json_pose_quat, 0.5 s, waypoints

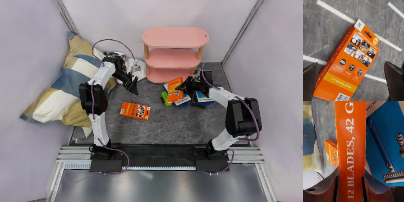R 387 -138 139, 52 67 -53, -10 -57 -82, 21. L 375 149 145, -9 -71 -70, -77 -40 50, 84. Camera -113 17 855, 50 3 -87, 1 -100 -3
{"right": {"position": [0.387, -0.138, 0.139], "rotation": [0.434, -0.858, 0.167, -0.218], "gripper": 0.021}, "left": {"position": [0.375, 0.149, 0.145], "rotation": [0.365, 0.828, -0.407, 0.125], "gripper": 0.084}}

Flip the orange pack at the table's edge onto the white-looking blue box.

{"right": {"position": [0.398, -0.143, 0.141], "rotation": [0.429, -0.849, 0.181, -0.251], "gripper": 0.000}, "left": {"position": [0.374, 0.149, 0.143], "rotation": [0.364, 0.829, -0.407, 0.121], "gripper": 0.085}}
